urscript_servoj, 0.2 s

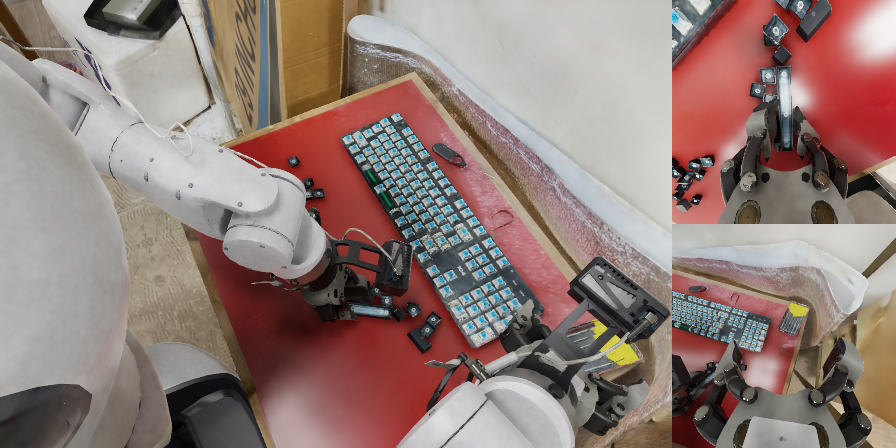R joints -88 -79 93 -127 -77 -4 63, 463 -244 199, 82 12 -56, 15 -99 2, 121. L joints 62 -73 -28 -100 65 20 -67, 327 -24 13, 31 -28 -91, -66 -75 0, 17. Camera 166 -239 713, 27 43 -86, 85 -53 0
servoj([-1.5378, -1.3823, 1.6154, -2.2092, -1.3503, -0.0644, 1.1036]) # right
rq_move(0) # right
servoj([1.0822, -1.2734, -0.4950, -1.7421, 1.1416, 0.3439, -1.1743]) # left
rq_move(218) # left

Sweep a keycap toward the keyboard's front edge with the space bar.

servoj([1.0678, -1.2164, -0.5170, -1.7564, 1.0898, 0.2944, -1.1552]) # left
rq_move(255) # left
